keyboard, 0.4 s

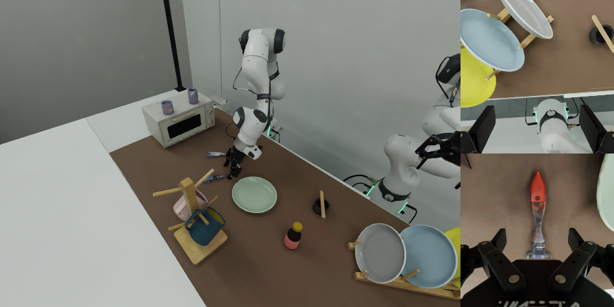R -13 761 713, -40 91 -7, 23 2 -97, 85. L 581 436 393, 0 100 0, -59 0 80, 87. Camera 787, 0 66 75, 100 0 0

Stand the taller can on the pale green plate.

R> a20 r55 w57 e8 l1
